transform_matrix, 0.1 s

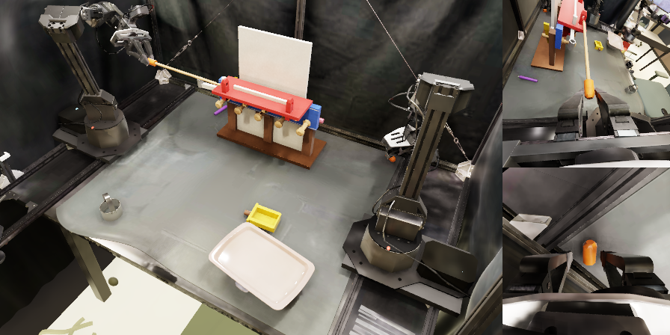R 389 -388 24, 17 18 -97, -77 63 -1, 36. L 173 397 245, -20 -86 -47, -92 0 39, 17. Camera -682 -461 855, 64 36 -68, 49 -87 0
right matrix: -0.612 -0.773 0.167 0.389 -0.752 0.634 0.182 -0.388 -0.247 -0.014 -0.969 0.024; gripper: 0.036
left matrix: 0.333 -0.921 -0.202 0.173 -0.514 0.002 -0.857 0.397 0.790 0.389 -0.473 0.245; gripper: 0.017

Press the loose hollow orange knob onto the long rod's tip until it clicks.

right matrix: -0.616 -0.773 0.154 0.384 -0.751 0.635 0.181 -0.387 -0.237 -0.004 -0.971 0.018; gripper: 0.037
left matrix: 0.333 -0.921 -0.202 0.173 -0.515 0.002 -0.857 0.397 0.790 0.389 -0.473 0.245; gripper: 0.000
